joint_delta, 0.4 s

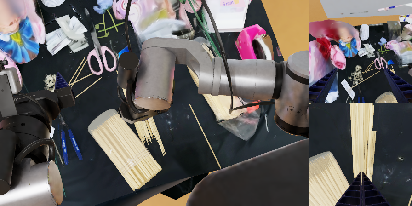R joints -60 -18 61 -75 -58 79 -28, 327 25 36, -1 16 -99, 1 -99 -16, 3. L joints -8 8 8 -138 15 84 92, 437 216 244, 80 -13 -58, -15 -99 3, 103. Camera 155 60 1009, 20 -7 -98, -35 -94 0

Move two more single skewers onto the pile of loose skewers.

R498517502533504486489497
